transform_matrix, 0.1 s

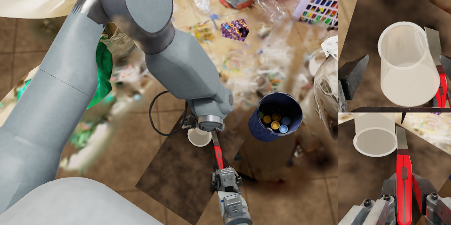R 341 -56 163, 65 52 -56, 69 -71 15, 21. L 382 45 188, 1 0 -100, 47 -88 0, 89. Camera 122 0 1187, 24 16 -96, 54 -84 0
right matrix: 0.319 0.691 0.649 0.341 0.481 -0.708 0.517 -0.056 0.817 0.146 -0.558 0.163; gripper: 0.021
left matrix: 0.883 0.468 0.009 0.382 0.468 -0.884 0.002 0.045 0.009 0.002 -1.000 0.188; gripper: 0.089

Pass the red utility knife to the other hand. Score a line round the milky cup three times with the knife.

right gripper: 0.000
left matrix: 0.644 0.765 0.000 0.379 0.765 -0.644 -0.003 0.045 -0.002 0.002 -1.000 0.188; gripper: 0.090
